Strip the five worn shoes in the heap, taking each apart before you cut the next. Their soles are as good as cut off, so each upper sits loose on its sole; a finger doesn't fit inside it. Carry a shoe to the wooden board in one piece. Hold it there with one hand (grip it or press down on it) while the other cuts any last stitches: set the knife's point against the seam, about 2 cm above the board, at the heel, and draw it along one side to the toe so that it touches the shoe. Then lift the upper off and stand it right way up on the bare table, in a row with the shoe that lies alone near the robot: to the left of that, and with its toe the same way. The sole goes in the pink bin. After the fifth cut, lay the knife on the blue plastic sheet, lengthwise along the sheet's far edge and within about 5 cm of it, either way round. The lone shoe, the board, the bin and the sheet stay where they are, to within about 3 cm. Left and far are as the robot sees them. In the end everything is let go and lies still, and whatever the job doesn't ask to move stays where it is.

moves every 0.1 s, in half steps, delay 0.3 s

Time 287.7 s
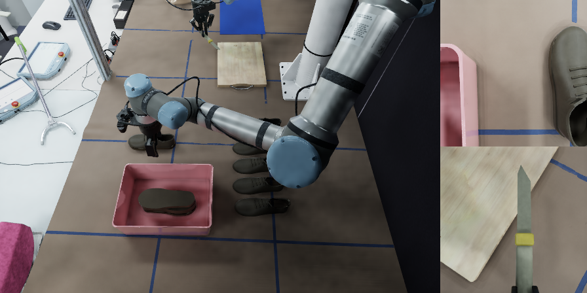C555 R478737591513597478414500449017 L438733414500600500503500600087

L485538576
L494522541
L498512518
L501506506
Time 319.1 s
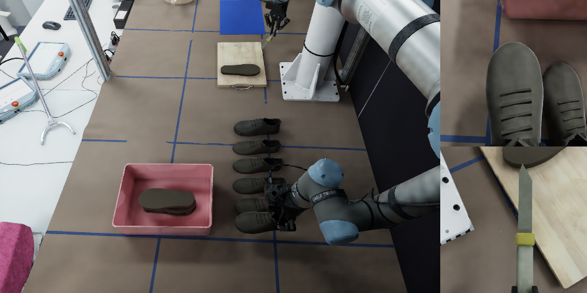C555 R566737592487597477413500549017 L543736340474597499499500600047

L499546506
L499548506
L499548506
L499550506
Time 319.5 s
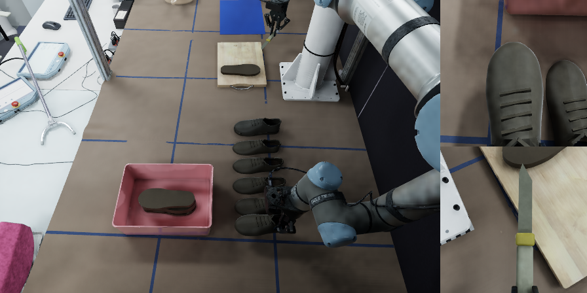C555 R566737592487597477413500549017 L544740339474597499499501600047

L499550508
L499552508
L499552508
L501550508
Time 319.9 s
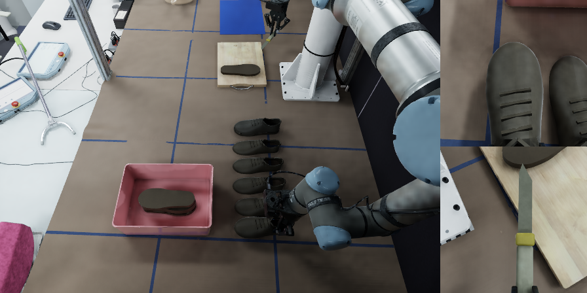C555 R566737592487597477413500549017 L544746339474597499499501600047

L501544506
L501538506
L499528506
L499522508
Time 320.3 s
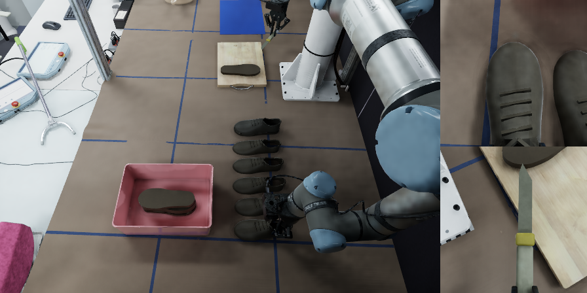C555 R566737592487597477413500549017 L544751339474597499499501600046

L499514508
L499510508
L499506508502500500514
L501504508502500500513
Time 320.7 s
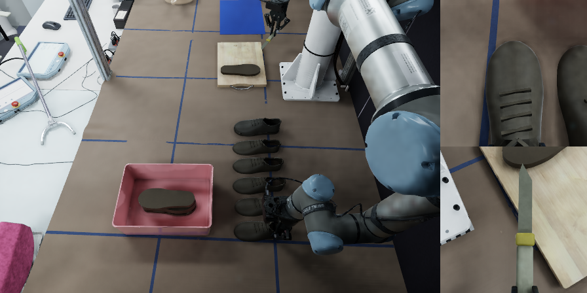C555 R566737592487597477413500549017 L544755339474597499499501600046

L501500508502500500513
L501496508502500500513
L501482508502500500513
L501472506
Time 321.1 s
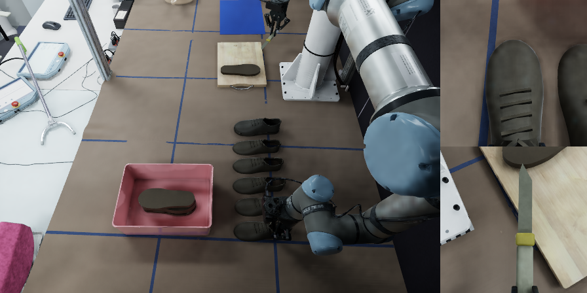C555 R566737592487597477413500549017 L544755339474597499499501600046

L500460504
L500454504
L500452504
L500450504
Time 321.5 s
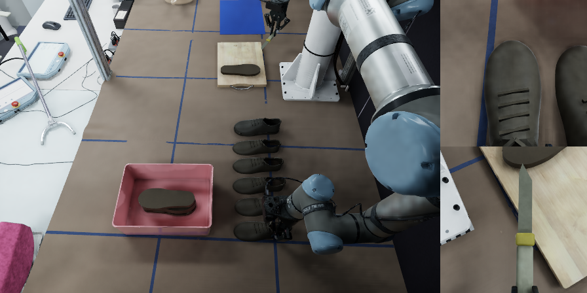C555 R566737592487597477413500549017 L544753340474597499499500600060

L500450504
L500458504
L500458502500500500523
L500456502500500500523
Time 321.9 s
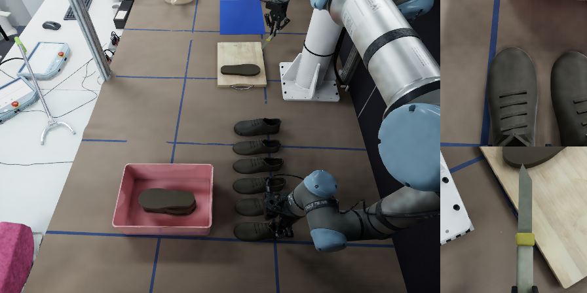C555 R566737592487597477413500549017 L544747340474597500499500600060

L498466502500500500523
L498476504500500500523
L498486504500502500513
L500492504
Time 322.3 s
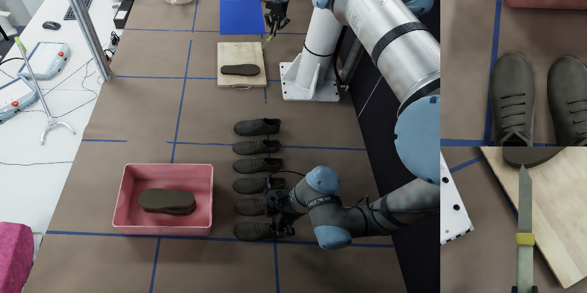C555 R566737592487597477413500549017 L544742340474597499498500600069

L500496504
L500498502
hold
hold
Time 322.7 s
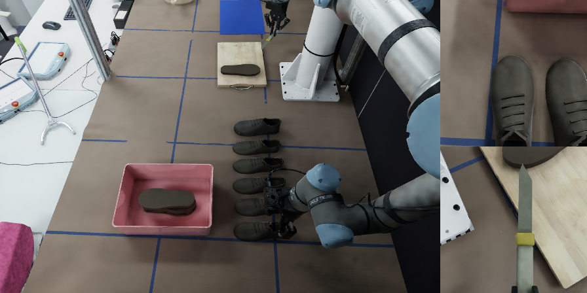C555 R566737592487597477413500549017 L543741340474597499499500600082

hold
L499502508
L496506522
L488514545
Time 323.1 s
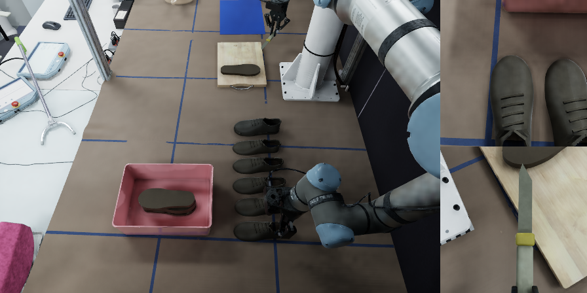C555 R566737592487597477413500549017 L543740340474597500499500600082

L481520576500498498500
L470526609
L460524638498500496500
L450516663497500494500
L440504682497500494500
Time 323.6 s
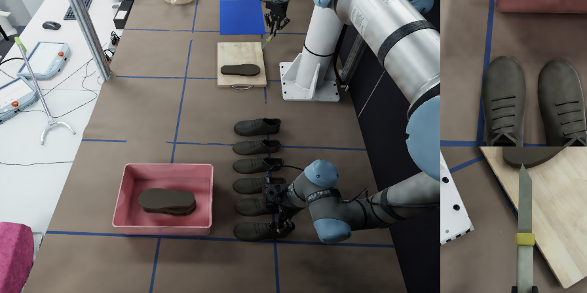C555 R566737592487597477413500549017 L542742346475597499499500600082

L433484697497500494500
L426462705499500494500
L424440708499500492500
L424416706499500492500
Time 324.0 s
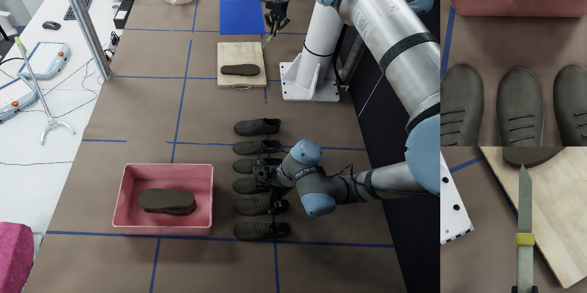C555 R566737592487597477413500549017 L536744365477597498499502600082

L427394695501500492500
L434378683501500494500
L442364664501500494500
L453358645501500494500
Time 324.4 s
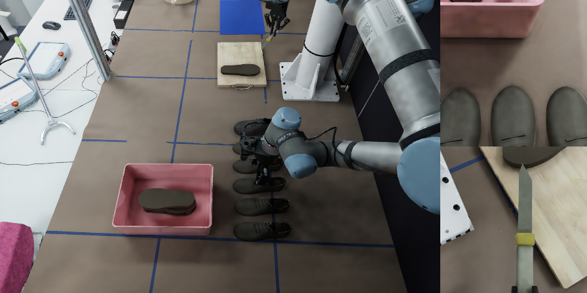C555 R566737592487597477413500549017 L527737390480598498499502600082

L465360624503500494500
L475368603
L483382582
L490402563
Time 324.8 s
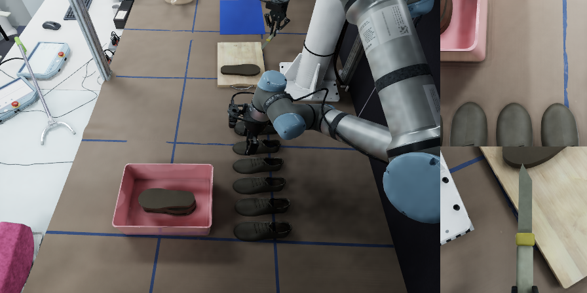C555 R566737592487597477413500549017 L520721410483598498499501600082

L494426545
L497452528
L497472516
L499486508
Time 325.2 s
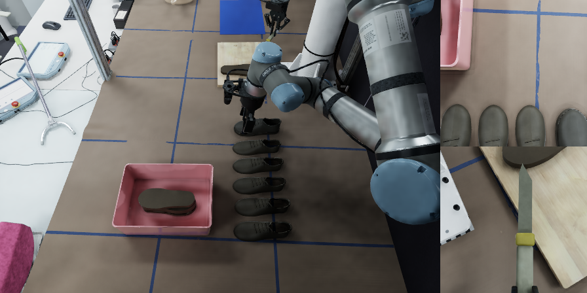C555 R566737592487597477413500549017 L518707419484599500499500600082

L498494504
L498498502
hold
hold
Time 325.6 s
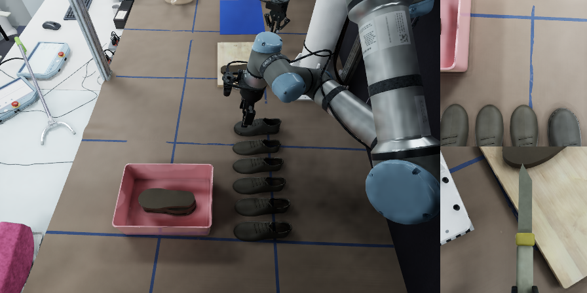C555 R566737592487597477413500549017 L518704421484599500499500600082

L496508504
L490526519502500498500
L476554542
L462586574501500494500
L452616613499500492500
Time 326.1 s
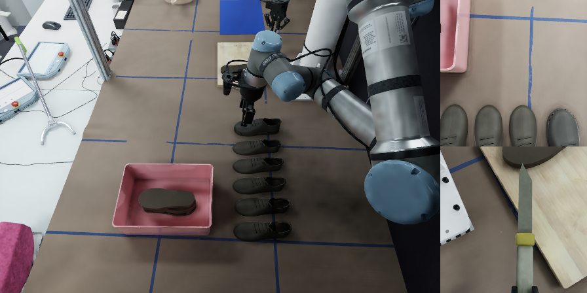C555 R566737592487597477413500549017 L518704422484599500499500600082

L444640654499500490500
L443656696499500490500
L456624663499500492500
L463628694499500492500
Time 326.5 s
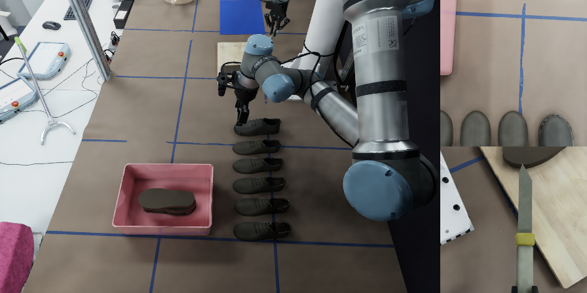C555 R566737592487597477413500549017 L513714431486599501500499600082

L472626727499500490500
L483600688499500492500
L492600728499500492500
L505592757499500492500
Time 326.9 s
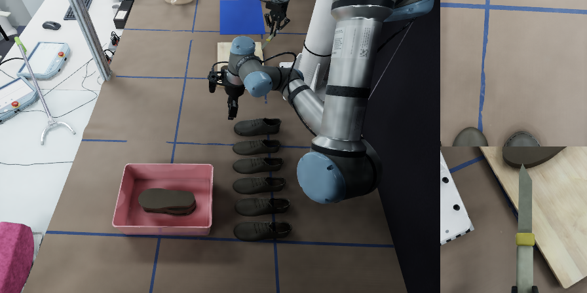C555 R566737592487597477413500549017 L507730454490599501500499600082

L509570710499500492500
L522562739499500492500
L535550756499500492500
L532536704499500494500
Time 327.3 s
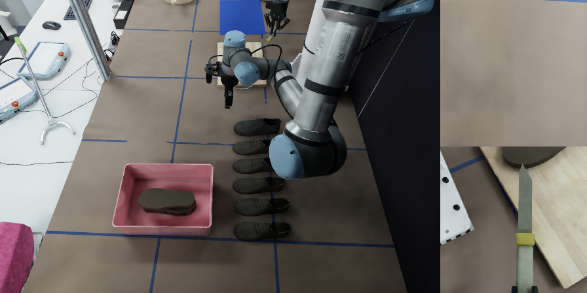C555 R566737592487597477413500549017 L506742482493600501500499600082

L544526719499500492500
L552514716499500492500
L557506714499500492500
L556498694499500494500
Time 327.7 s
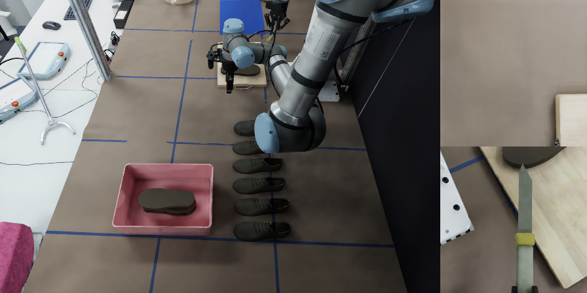C555 R566737592487597477413500549017 L509747509496600501500499600082

L547496648
L533496597
L521500556
L513502529
